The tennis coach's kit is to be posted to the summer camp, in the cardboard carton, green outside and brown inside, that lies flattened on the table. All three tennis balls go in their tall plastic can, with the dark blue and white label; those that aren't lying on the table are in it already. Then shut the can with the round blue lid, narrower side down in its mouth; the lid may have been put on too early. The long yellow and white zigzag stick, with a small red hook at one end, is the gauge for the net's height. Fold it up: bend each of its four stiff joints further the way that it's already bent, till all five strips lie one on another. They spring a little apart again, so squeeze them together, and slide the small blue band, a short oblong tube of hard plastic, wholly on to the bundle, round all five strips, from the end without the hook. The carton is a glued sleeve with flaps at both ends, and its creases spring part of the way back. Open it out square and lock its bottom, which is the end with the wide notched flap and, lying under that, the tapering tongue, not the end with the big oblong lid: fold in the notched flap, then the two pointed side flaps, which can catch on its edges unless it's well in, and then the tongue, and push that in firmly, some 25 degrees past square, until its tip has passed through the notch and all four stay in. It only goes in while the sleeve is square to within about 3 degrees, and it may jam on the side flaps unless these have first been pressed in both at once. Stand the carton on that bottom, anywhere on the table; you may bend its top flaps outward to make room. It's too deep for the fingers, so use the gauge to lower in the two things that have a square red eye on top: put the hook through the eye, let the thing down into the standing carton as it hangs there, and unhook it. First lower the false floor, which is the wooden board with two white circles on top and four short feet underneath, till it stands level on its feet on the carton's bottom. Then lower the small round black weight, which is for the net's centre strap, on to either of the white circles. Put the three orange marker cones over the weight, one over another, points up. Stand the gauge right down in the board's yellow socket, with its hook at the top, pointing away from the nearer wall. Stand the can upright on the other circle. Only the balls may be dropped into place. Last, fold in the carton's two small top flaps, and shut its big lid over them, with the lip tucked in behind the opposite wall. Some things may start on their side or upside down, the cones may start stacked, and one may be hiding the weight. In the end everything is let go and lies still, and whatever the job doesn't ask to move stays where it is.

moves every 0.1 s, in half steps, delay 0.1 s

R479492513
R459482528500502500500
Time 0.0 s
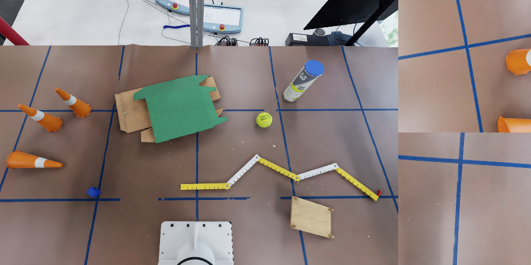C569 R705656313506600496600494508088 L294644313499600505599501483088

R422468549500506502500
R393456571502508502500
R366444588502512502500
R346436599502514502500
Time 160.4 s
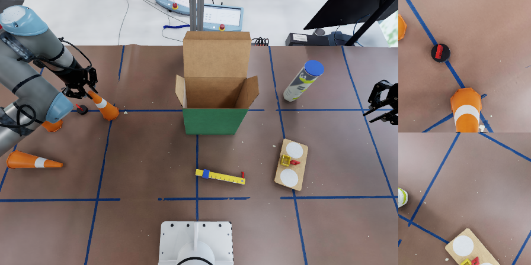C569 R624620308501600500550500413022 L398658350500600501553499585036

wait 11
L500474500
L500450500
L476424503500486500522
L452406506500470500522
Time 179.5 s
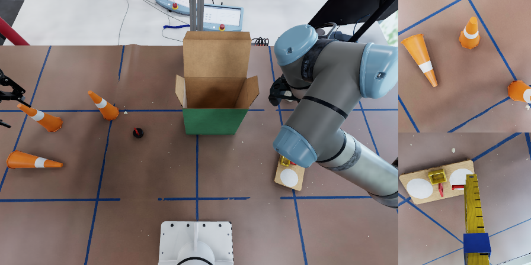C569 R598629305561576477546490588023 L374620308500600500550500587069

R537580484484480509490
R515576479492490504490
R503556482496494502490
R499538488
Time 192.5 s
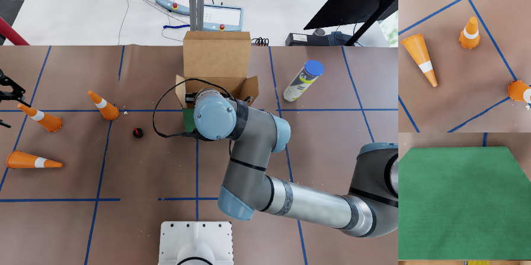C569 R508637337501576565400500500023 L374620308500600500550500587069

R502522500
R502514500
R502508500
R494504500
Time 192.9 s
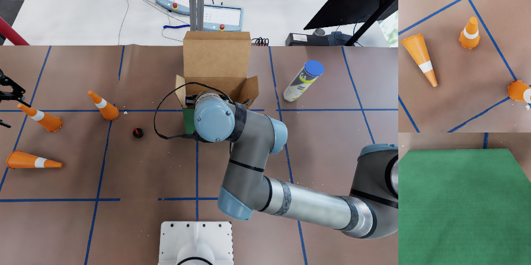C569 R508640337501576565400500500023 L374620308500600500550500587069

R486500501
R478498501
R470496499
R468496499
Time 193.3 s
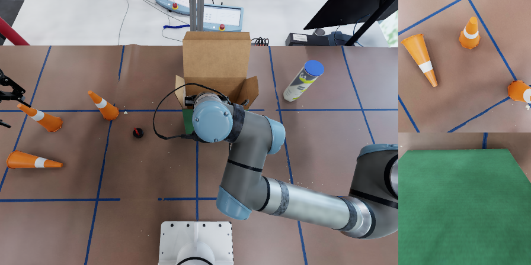C569 R507641337501576565400501501023 L374620308500600500550500587069

R466496499
R474496499
R482496499
R488494501
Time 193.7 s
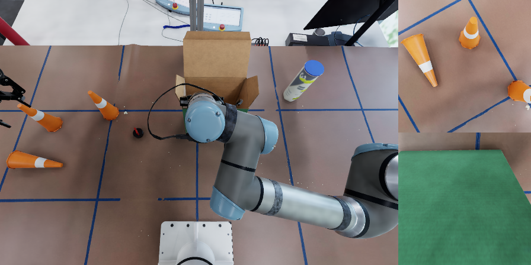C569 R503641337501576565400501501023 L374620308500600500550500587069

R494494500
R496476500
R498458500
R500440500
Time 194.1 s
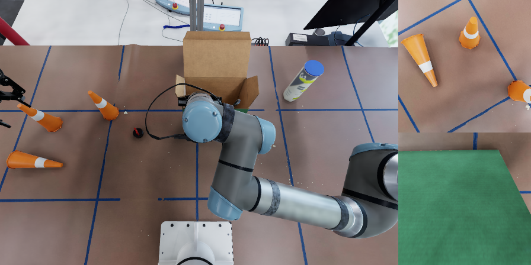C569 R502640337501576565400501501023 L374620308500600500550500587069

R500424502
R502406502
R504390502
R508362502
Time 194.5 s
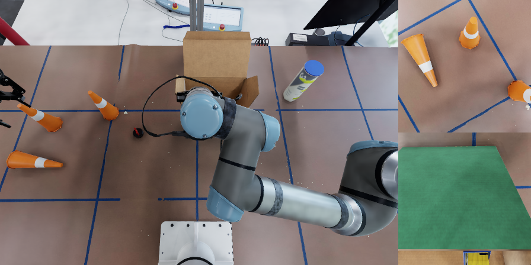C569 R502631337501576565400501501023 L374620308500600500550500587069

R510336502
R514316501
R516302501
R516302501
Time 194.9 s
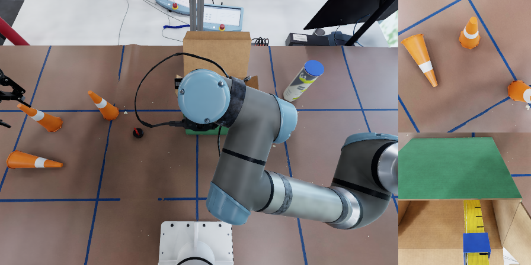C569 R503615337501576565400501501023 L374620308500600500550500587069

R518306501
R516332501
R514356499
R510398500
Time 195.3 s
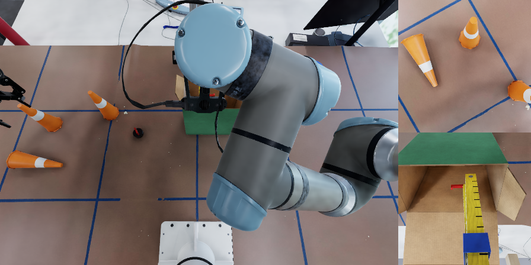C569 R504593337501576565400501501023 L374620308500600500550500587069

R508434500
R506462500
R504478500
R504488500
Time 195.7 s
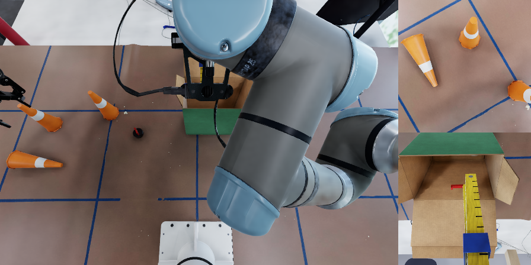C569 R505583337501576565400501501023 L374620308500600500550500587069

R504492500
R504492500
R504494500
R504494500
R504494500
R504494502
R502494502
R502494502
R502496500
R502496500
R502496500
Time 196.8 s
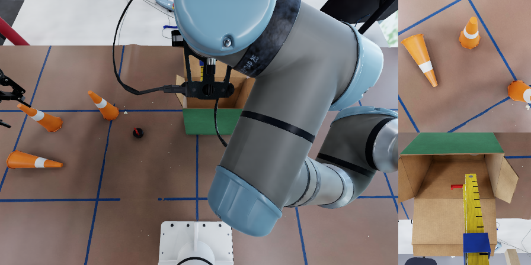C569 R505582337501576565400501501023 L374620308500600500550500587069

hold
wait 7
R494476502500498502490
R488452503
R448426512506494510490
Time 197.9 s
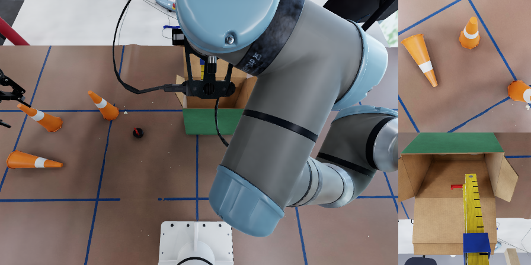C569 R505581337500576565400500500023 L374620308500600500550500587069

R409410520511490518490
R355412524515484523490
R311416524517478527490
R280454515515474525490
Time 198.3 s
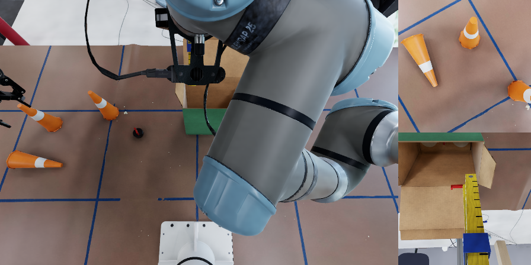C569 R496571339493573568400494496023 L374620308500600500550500587069

R262490500511470520490
R261542484507470512490
R268582470502468506490
R286624455500470498490
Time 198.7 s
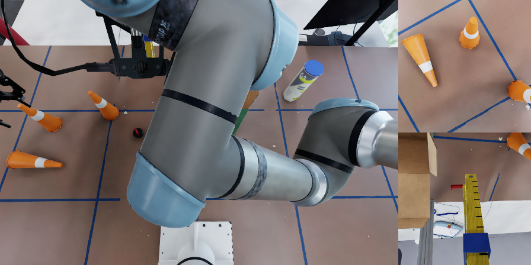C569 R468569340479569570402486484023 L374620308500600500550500587069

R299652445498470494490
R321676434496470490490
R337692427495472486490
R354704418495472484490
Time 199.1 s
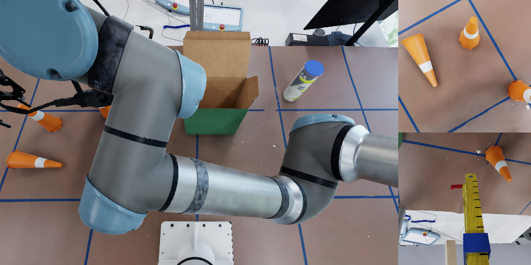C569 R444585335472570566405488472023 L374620308500600500550500587069

R370712413495472484490
R388718409495472482490
R400720406497472482490
R420708411497476484490
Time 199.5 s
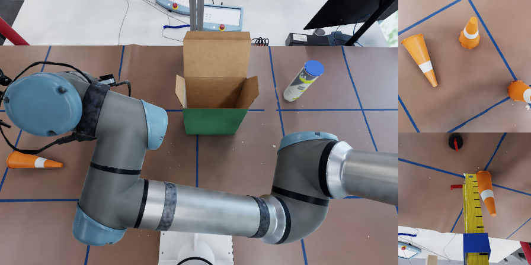C569 R428610325469573561408493461023 L374620308500600500550500587069

R438694417497478484490
R463664440499484488490
R484636459500488492490
R501612480500492494490
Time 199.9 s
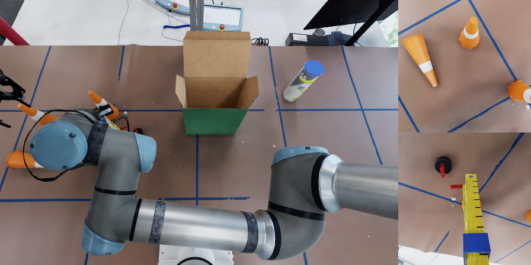C569 R419634315468575557412499452023 L374620308500600500550500587069

R512594493
R514568499
R512548499
R508530498
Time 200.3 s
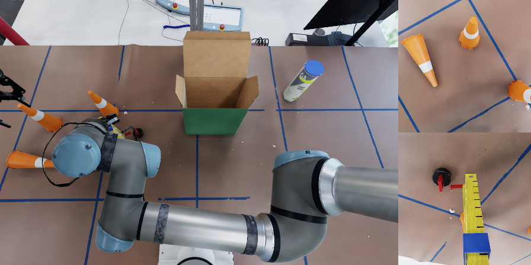C569 R420644315468576557413500451023 L374620308500600500550500587069

R504520498
R502512496
R502510496
R502506496
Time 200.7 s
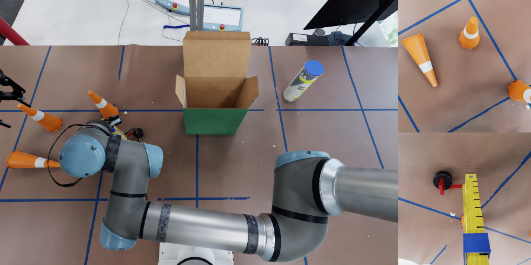C569 R420646315468576557413500451023 L374620308500600500550500587069

R500504498
R500504498
hold
hold
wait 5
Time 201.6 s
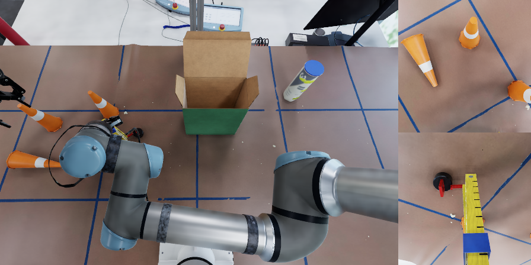C569 R420646314468576557413500451023 L374620308500600500550500587069

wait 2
R508500504
R516500507
R522500511500498502490
R529500517
R531498521
R531498521
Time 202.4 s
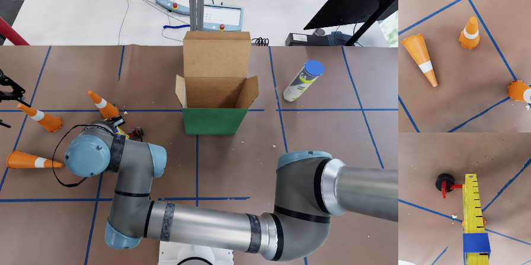C569 R422647315467576556413500450023 L374620308500600500550500587069

R531498521
R531498521
R523498517
R516498511
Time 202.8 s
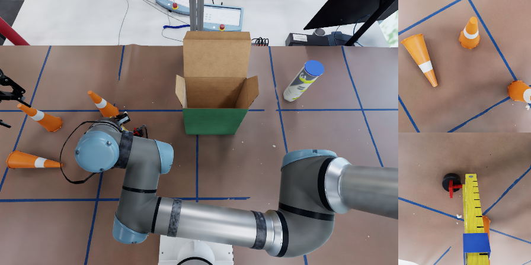C569 R426647317467576556414499450023 L374620308500600500550500587069

R510498508
R506498506
R504492506
R504486506
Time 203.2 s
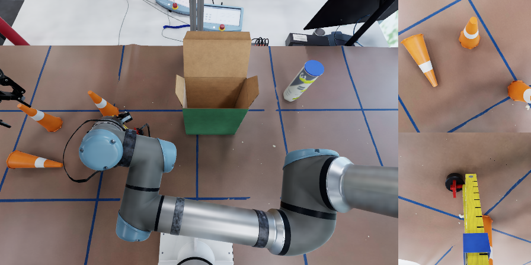C569 R427647318467576556414499450023 L374620308500600500550500587069

R502480504
R502476504
R502470502
R500464502
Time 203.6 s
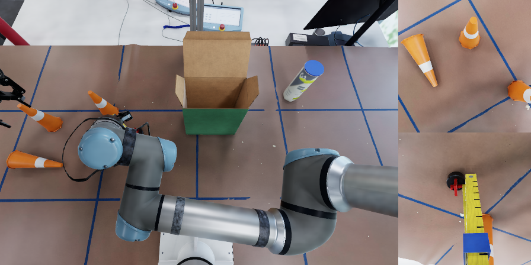C569 R428645318467576556414500450023 L374620308500600500550500587069

R498454502
R498448502
R498444502
R498444502
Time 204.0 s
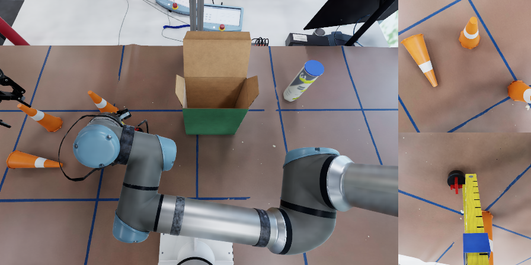C569 R428641318467576556414500450023 L374620308500600500550500587069

R498456502
R498468502
R498478502
R498486502
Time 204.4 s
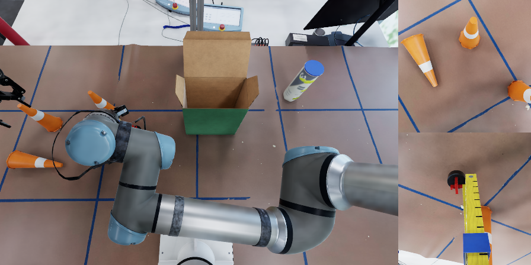C569 R428636318467576556414500450023 L374620308500600500550500587069

R498490502
R498494502
hold
hold
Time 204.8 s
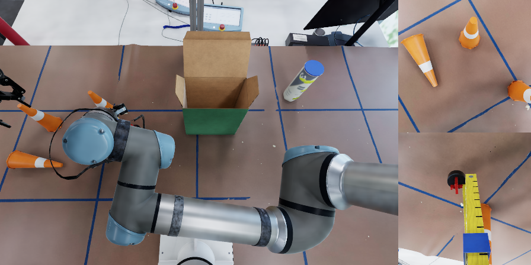C569 R428634318467576556414500450023 L374620308500600500550500587069

hold
R500504500
R500504498
R500504498
R500504498
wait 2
R508482498
R514462495
R553458486500494500490
R593464476500490500490
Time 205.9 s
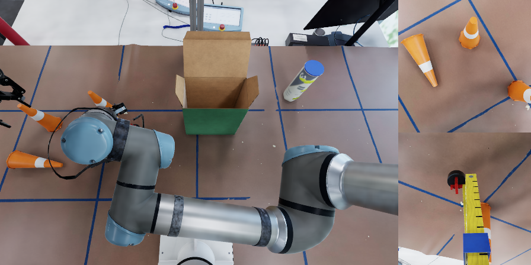C569 R428632318467576556414499450023 L374620308500600500550500587069

R629474468500486500490
R653482463500484500490
R664484461500484500490
R670486459500484500490
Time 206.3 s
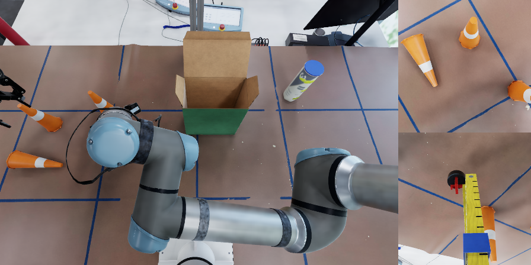C569 R443629314463575554417499445023 L374620308500600500550500587069

R672486459500484500490
R674484457500484500490
R674484458500486498490
R674484460500488498490
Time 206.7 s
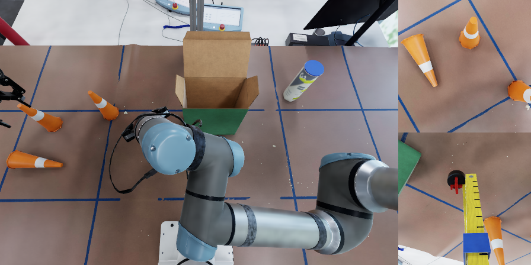C569 R461627309460575552420499440023 L374620308500600500550500587069

R675484466500492498490
R677484472
R677484480500502500490
R680482486
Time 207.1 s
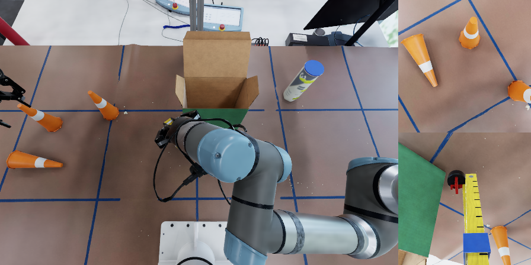C569 R485626305458576550423500437023 L374620308500600500550500587069

R680482492500508500490
R680482496500510500490
R678480500500512500490
R678480502500514500490
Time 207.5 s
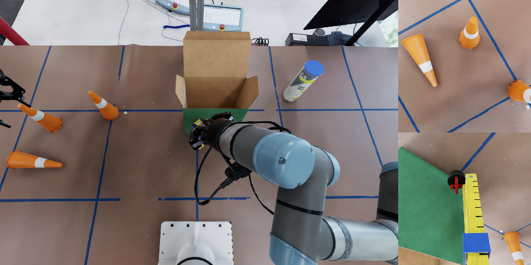C569 R503624304460576551421500439023 L374620308500600500550500587069

R678480506500516500490
R679480508500516500490
R675474519500518500490
R673470527500520500490
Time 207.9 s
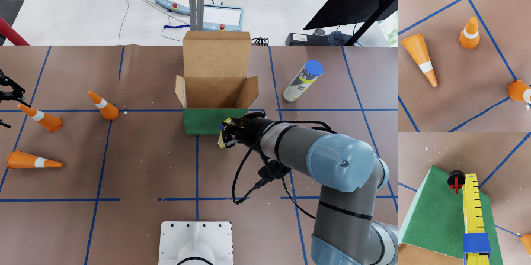C569 R527622305464576554417500444023 L374620308500600500550500587069

R654452551500524500490
R639436570500528500490
R616418589500532502490
R598404602500536500490
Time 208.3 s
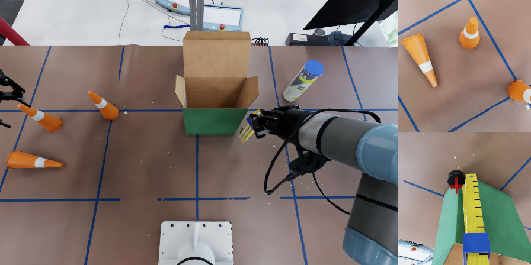C569 R545616311469576558412500453023 L374620308500600500550500587069

R577390609500538500490
R557378610500538500490
R539368608500538500490
R527362607500538500490
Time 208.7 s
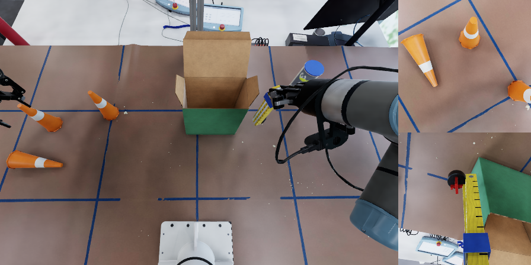C569 R553605323477576561406500466023 L374620308500600500550500587069

R518358603500538500490
R512354602500538500490
R498350592500536500490
R484348583500534500490
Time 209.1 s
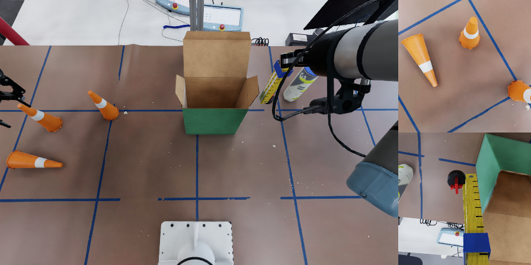C569 R555588336487576564402500481023 L374620308500600500550500587069

R461346568500530500490
R444346554500526500490
R413370536500518500490
R389394519500508500490
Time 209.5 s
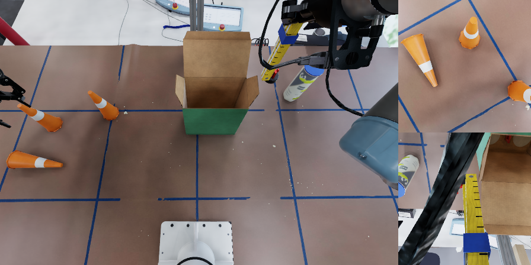C569 R551570345496576565400500494023 L374620308500600500550500587069

R374448495500496500490
R365494476500486500490
R380544451500478500490
R397576432500474500490
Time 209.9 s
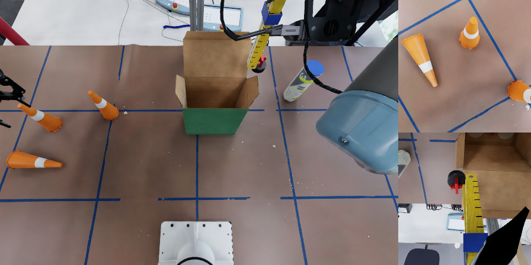C569 R535563345495576565400500493023 L374620308500600500550500587069

R425588433500476500490
R449590440500480500490
R470568457500486500490
R485546473500492500490
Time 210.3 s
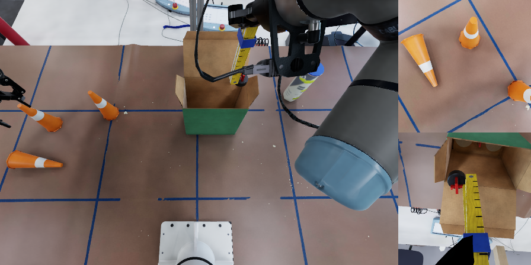C569 R526572338489575565401500484023 L374620308500600500550500587069

R493526484
R498512492
R500506496
hold
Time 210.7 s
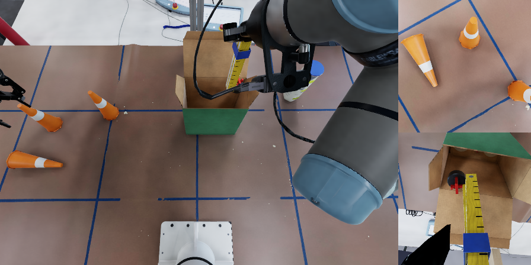C569 R525576336488575564402500481023 L374620308500600500550500587069

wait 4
R502520500
R502538500
R502564500
R500584500500498500490
R500606500
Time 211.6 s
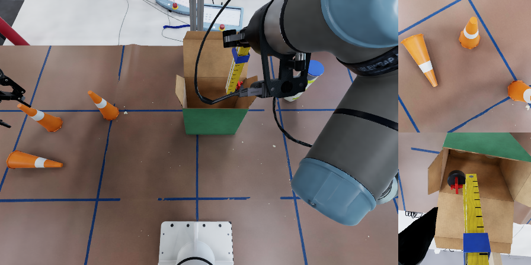C569 R525580336487575564402500481023 L374620308500600500550500587069

R500620500
R500630500
R500636500
R500638500
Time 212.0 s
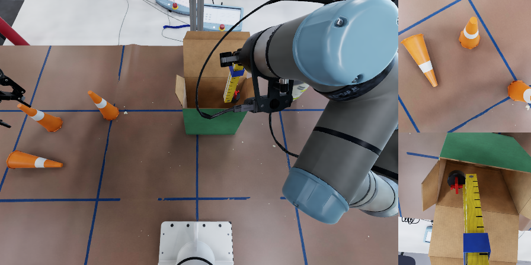C569 R525593336487575564402500480023 L374620308500600500550500587069

R500640500
R500638500
R500638500
R500634500
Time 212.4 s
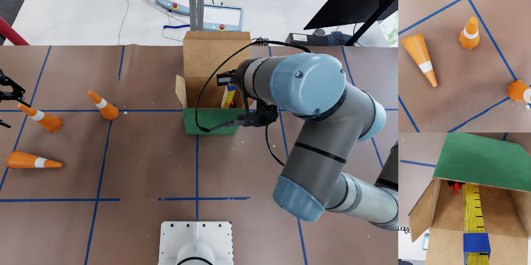C569 R525610336487575564402500480023 L374620308500600500550500587069

R500632500
R502618500
R502604500
R502582500
